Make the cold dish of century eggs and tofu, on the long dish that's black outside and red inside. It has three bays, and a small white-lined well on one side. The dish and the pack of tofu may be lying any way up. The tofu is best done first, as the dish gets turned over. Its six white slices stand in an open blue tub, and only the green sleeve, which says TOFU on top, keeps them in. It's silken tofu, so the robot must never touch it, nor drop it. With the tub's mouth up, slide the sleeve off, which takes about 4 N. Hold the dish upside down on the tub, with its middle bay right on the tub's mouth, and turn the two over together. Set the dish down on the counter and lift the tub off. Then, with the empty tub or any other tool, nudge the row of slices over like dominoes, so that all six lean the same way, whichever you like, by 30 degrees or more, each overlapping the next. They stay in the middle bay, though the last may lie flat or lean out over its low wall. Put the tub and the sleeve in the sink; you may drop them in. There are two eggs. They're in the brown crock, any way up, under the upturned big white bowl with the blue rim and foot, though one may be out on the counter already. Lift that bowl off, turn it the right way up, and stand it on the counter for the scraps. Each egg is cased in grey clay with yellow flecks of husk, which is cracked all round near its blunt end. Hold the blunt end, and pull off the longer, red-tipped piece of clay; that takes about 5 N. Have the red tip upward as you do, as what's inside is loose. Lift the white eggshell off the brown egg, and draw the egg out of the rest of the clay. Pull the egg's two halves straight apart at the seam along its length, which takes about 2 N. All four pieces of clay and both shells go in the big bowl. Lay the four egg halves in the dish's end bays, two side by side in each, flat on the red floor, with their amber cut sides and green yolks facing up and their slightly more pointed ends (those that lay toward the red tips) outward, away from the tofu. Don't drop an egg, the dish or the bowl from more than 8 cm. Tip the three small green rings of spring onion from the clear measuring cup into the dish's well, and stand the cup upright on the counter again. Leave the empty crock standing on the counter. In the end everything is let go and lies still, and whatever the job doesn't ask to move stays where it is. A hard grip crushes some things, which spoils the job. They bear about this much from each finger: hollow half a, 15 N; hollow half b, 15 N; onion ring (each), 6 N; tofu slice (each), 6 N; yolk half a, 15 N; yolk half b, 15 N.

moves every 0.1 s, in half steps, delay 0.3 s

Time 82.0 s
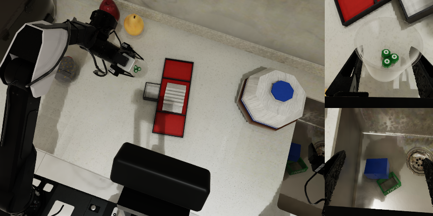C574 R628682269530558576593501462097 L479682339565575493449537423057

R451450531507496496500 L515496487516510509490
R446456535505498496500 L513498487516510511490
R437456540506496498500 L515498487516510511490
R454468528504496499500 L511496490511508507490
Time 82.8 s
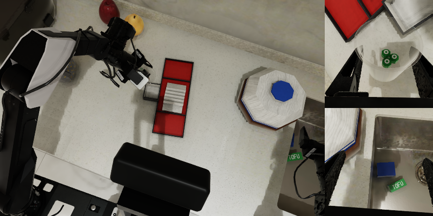C574 R614666280532553579593500462097 L485681335551586505432544441057

R454474532506496498488
R449476536506500498488
R432474544508496497493
R451482531506494498500
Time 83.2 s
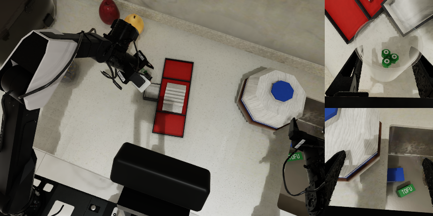C574 R605661286532550580593500463095 L485681334549587508430544444057

R454490528504494501500
R460492526504498499500
R456494527
R463498523502498499500
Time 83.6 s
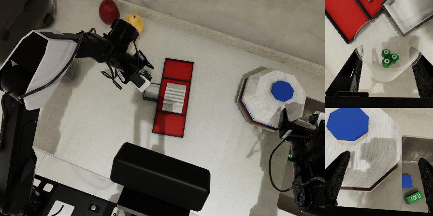C574 R596657292532547582593500464086 L485681334549587508430544445057

R472500518
R477504514
R482504510500498500500
R484504509
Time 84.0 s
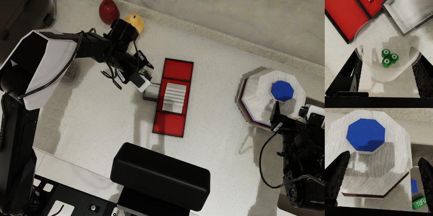C574 R589654296533544584593500464086 L485681334549587508429544445057

R486506509
R484506509500498500500
R484508509
R487508506
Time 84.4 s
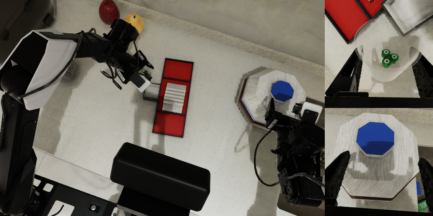C574 R586654299532543584593500464086 L485681334549587508429544445057

R493506504
R498506501
R500508500
R500508500
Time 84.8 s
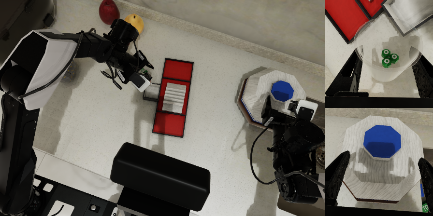C574 R584654300532542585594500465086 L485681334549587508429544445057

R500508500
R500506500
hold
hold
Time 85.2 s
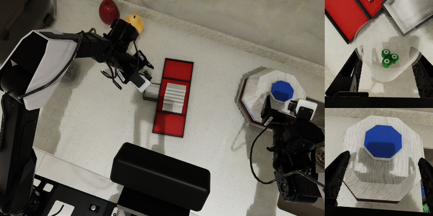C574 R584654300532542585594500465086 L485681334549587508429544445057

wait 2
L502502499503500501490
L502502499508500504490
L503502497517500507490
L504502494524500509490
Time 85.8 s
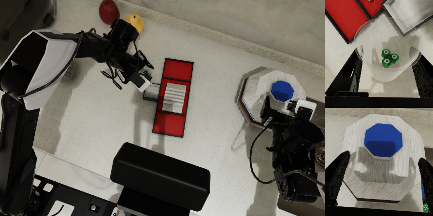C574 R584655300532543585594500465086 L485681334548587508429544445057

L507498489527502510490
L504496488527502512490
L506494487527502512490
L507492489528502509490
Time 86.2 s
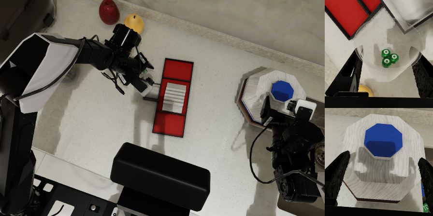C574 R584655300532543585594500465086 L485681335543588520427547450057

L507494489528502509490
L504494488527500512490
L506496485525502511490
L506494487524502509490
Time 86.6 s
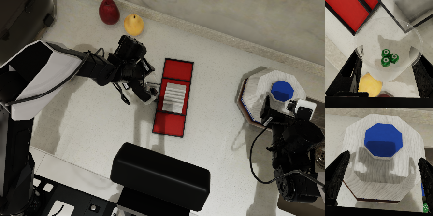C574 R584655300532543585594500465086 L486680334536585538423550461057

L505496490522500508490
L505496490516500505490
L505498490515502506490
L504498492515502506490
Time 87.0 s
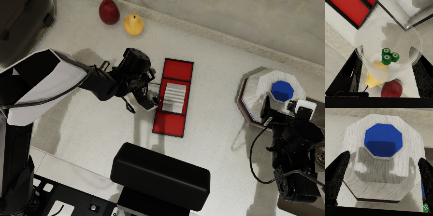C574 R584655300532543585594500465086 L486679332530579553419550470057

L504500492515500506490
L502500493515500506490
L503504491513500506490
L503504491513500506490
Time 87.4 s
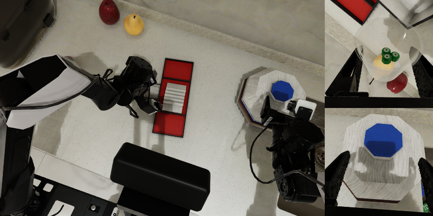C574 R584655300532543585594500465086 L487678332527574562417550477057

L503504491513502506490
L503504491513502506490
L502504493508500506490
L502506493505500503490
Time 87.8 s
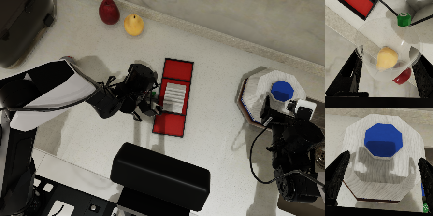C574 R584655300532543585594500465086 L487677331524568569415549482057

L501504497
L501504497
L501504497
L501504497
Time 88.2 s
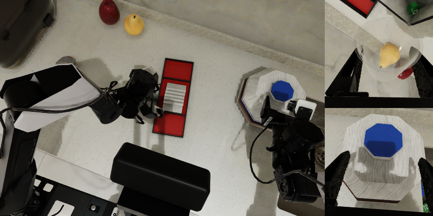C574 R584655300532543585594500465086 L487677330523564573413548485057

hold
hold
hold
hold
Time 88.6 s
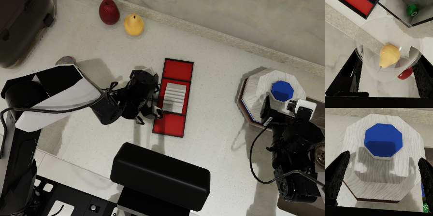C574 R584655300532543585594500465086 L487677330522564573413547485057

R502502506 L499498503495500497490
R504504511 L499496503488500496490
R508512525 L496492506478500492490
R514518535 L494482515472498486490
R516522541 L492480522467496484490
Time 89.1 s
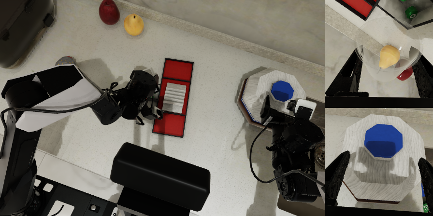C574 R584655301532543585594500465086 L488678329523566571413547484057

R518526542 L491480522465496484490
R516522535496500499500 L488484521467496484490
R513520527 L484488522468494481490
R507510515 L480496522468490479490
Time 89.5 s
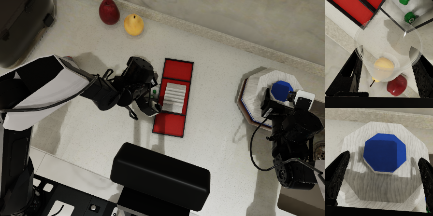C574 R586657308532542585594500465086 L488677329530578555417550474057

R504506507 L476500523470488479490
R503504501500500500461 L475504521470488479490
R504502501500500500461 L475506521470488479490
R504500499500500500475 L475508521470488479490
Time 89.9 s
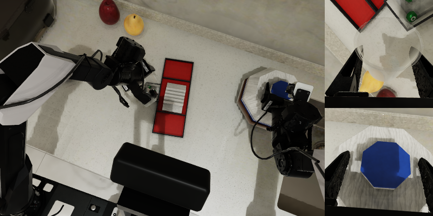C574 R587659312532544584594500465086 L486676331538584539425553461057

R502500499500500500486 L475508519470488479490
R502494499500500500486 L475508519468488479490
R502488499500498500486 L475510519468486479490
R502470499 L477510520470486479490
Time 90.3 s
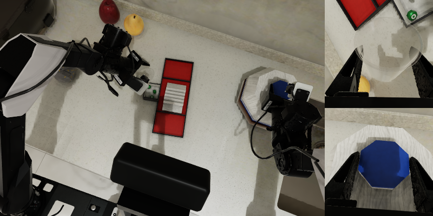C574 R588660312532544584594500465062 L482677335552583522439554442057

R502456499 L477510518470488479490
R500430500 L475510519467488477490
R499406503504500501490 L475508519467488477490
R493398498506500511490 L475510521468488479490
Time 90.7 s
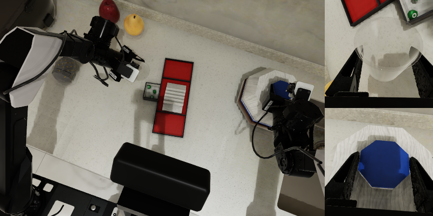C574 R588659312531546583594500466062 L479678337564577508452548426057

R485402492505498522490 L477508520468488479490
R478416486501496529490 L477510518470488479490
R477426480499498534490 L477510518469488477490
R478432478497498535490 L475510519467488477490
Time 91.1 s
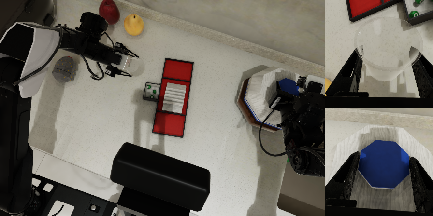C574 R587650310528552581594503466062 L476679340575566497465536414057

R480436477497498535490 L475510519468488479490
R482436479497498535490 L477508518468488479490
R482438479496498533490 L476508516467490477490
R482440479496498533490 L480512515473492482490
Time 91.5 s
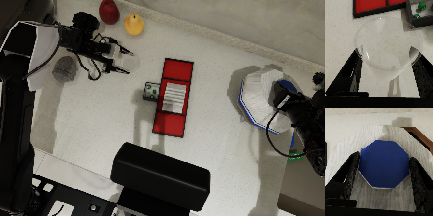C574 R581642306511563577591525467062 L473680343586550490476521405057

R480444477495498535490 L482516515476492485490
R482446477495498535490 L488518508486494490490
R482448477494498534490 L491522505494496496490
R492460488500500519490 L497512503
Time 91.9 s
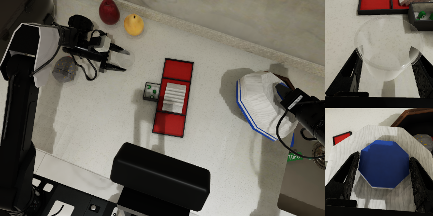C574 R575635300491570571582546466062 L469682346593535486484504401057

R492464490501500516490 L498506501
R489468487498498520490 L496504501
R489466487498498520490 L498504501
R496470493500500513490 L498504501
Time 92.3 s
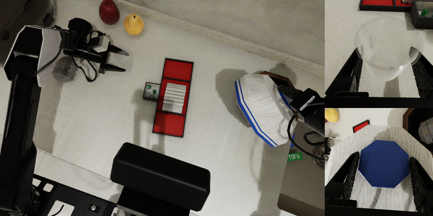C574 R572629296476570567571560463062 L468685347594532487486500401057

R496476493501500510490 L496502501497500499534
R494476494501500510490 L498500501497500499534
R494476494499500511490 L498500501497498499524
R494474494499498511490 L496498501500498500506
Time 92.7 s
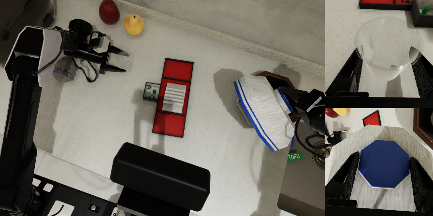C574 R569626294466569564564567462062 L468686347594532487486500401061

R496478495503498508490 L498498501
R497484497502500506490 L499496503
R497486497502500506490 L499496503
R497488499
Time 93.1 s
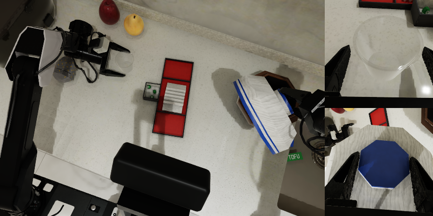C574 R568624292460568562559570461062 L468686346594532487486499401089

R501488502
R501488502
R501488502
R500488500
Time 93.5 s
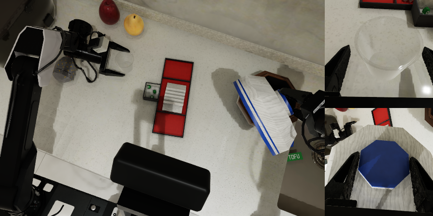C574 R567623292458567561557572460062 L468686347594532487486499401089

R500490500
R500492500
R501496502
hold
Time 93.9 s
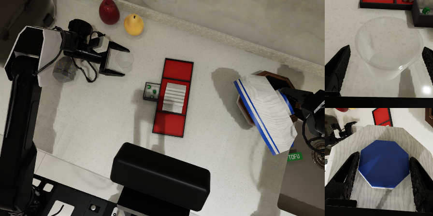C574 R567623292458567561557572460062 L468686347594532487486499401089

hold
L494486500
L490472501
L482448504
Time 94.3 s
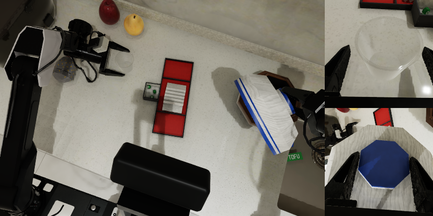C574 R567622292458566562557572461062 L468686347594532487486499401089

L477432506
L479440507
L482438508504502499500
L483434506
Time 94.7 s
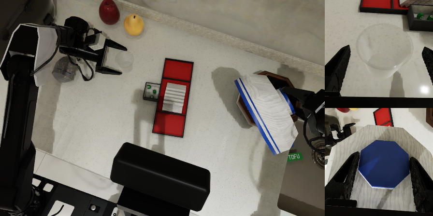C574 R567622292458566562557572461062 L466682346594532486486498401089

L487452506
L508472506512506498500
L528480501522512497500
L549492501530516496500
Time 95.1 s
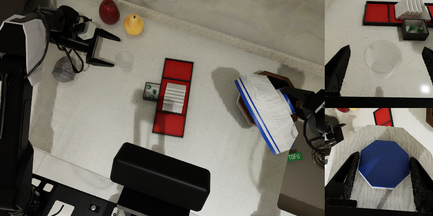C574 R567622292458566562557572461062 L462667348594532486485500401089

L565502497534520495500
L572504495537520492500
L572506495537520492500
L574508488535518492460
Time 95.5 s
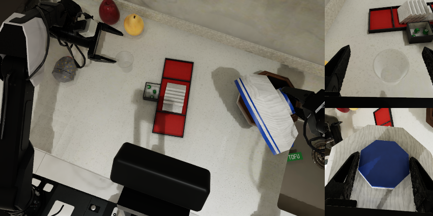C574 R567622292458566562557572461062 L467664349594532484479515404089

L576506487535518490460
L577504483535518490464
L577504485536518488483
L578504480534516487494
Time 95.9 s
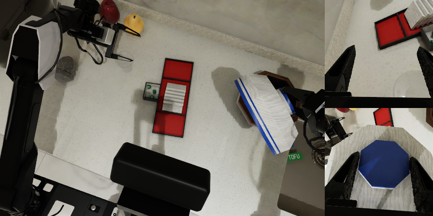C574 R567622292458566562557572461062 L480664348593531481469542415067

L577504478534516487500
L549506482521510493500
L551502481520508491500
L562500477528510489500
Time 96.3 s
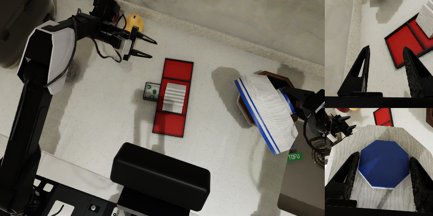C574 R567622292458566562557572461062 L495664346594528478465564432041

L545500483520508491500
L552498474520510489500
L561498473527510487500
L547502478520508491500
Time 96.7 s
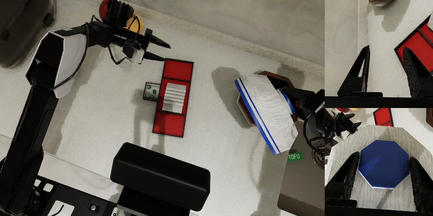C574 R567622292458566562557572461062 L505664343594525477466577446041

L552500468520510489500
L561496467527510485500
L546498474519508487500
L549500465517508488500
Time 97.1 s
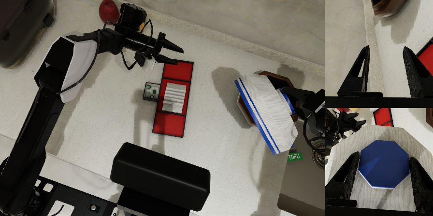C574 R567622292458566562557572461062 L515662339594522475470587460041

L556496460524508484500
L544498468519506487500
L547498459518506485500
L553494457525506481500
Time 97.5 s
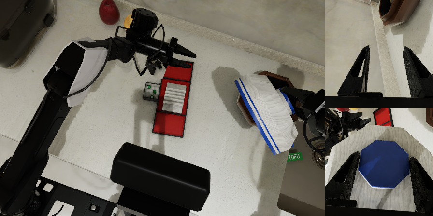C574 R567622292458566562557572461062 L524660334595516474478595476041

L542498463518506485500
L544496454516506486500
L549492450523506482500
L539494460518506484500
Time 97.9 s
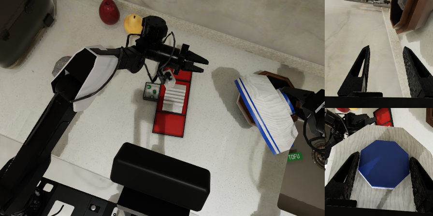C574 R567622292458566562557572461062 L533658328596509472488599492041

L540494451516506484500
L543490446520504478500
L534490455517504482500
L534494444517504482500
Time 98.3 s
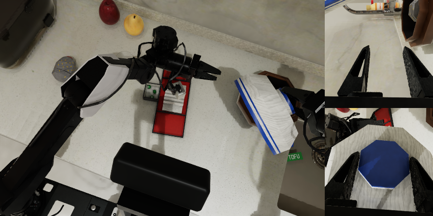C574 R567622292458566562557572461062 L541655320595502470500600505041

L533492442518504479500
L529494448515504482500
L525498454512504485500
L519498462510502486500
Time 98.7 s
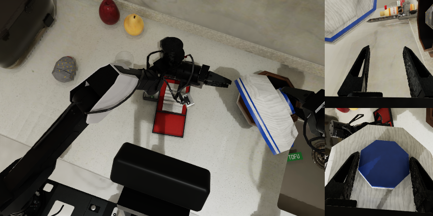C574 R567622292458566562557572461062 L548652312594492468514597519041

L516498465509500489500
L513500468508502491500
L510500473506502494500
L509502482504500494500
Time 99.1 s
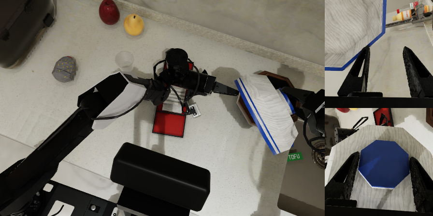C574 R567622292458566562557572461062 L552649304593485465525593526041

L509502482504500494500
L509504482504502494500
L508502480504502494500
L506502481504500494500
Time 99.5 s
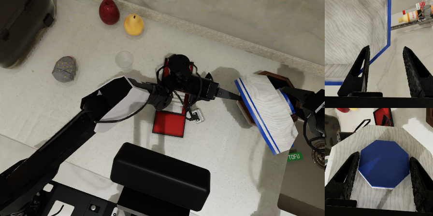C574 R567622292458566562557572461062 L553649300592482464530591530041

L506500485
L504502492
L503506495
L503506497
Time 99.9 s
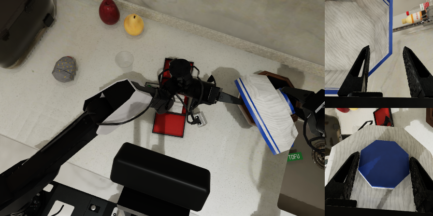C574 R567622292458566562557572461062 L554648298591479463533589532041

L503506497
L501504497
hold
hold
